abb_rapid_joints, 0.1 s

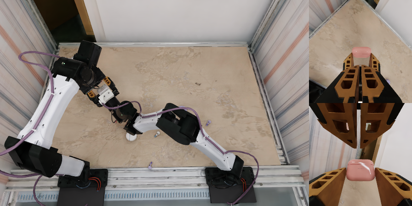R joints 64 144 92 74 21 -23, 342 248 209, 71 62 34, 57 -79 23, 60. L joints -19 81 88 -72 -16 -57, 311 246 267, 48 13 -87, 60 -77 22, 0. Camera -177 17 950, 49 -1 -87, -2 -100 1
T_ROB_R: MoveAbsJ [63.6,144.3,92.1,73.9,21.2,-22.6], vmax, fine, tool0;
T_ROB_R: g_MoveTo 60.0;
T_ROB_L: MoveAbsJ [-18.6,80.7,87.9,-71.8,-15.5,-56.9], vmax, fine, tool0;
T_ROB_L: g_MoveTo 0.0;

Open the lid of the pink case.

T_ROB_R: MoveAbsJ [64.1,145.1,93.9,75.5,19.5,-22.9], vmax, fine, tool0;
T_ROB_R: g_MoveTo 18.3;
T_ROB_L: MoveAbsJ [-17.6,80.5,87.0,-71.1,-15.7,-55.7], vmax, fine, tool0;
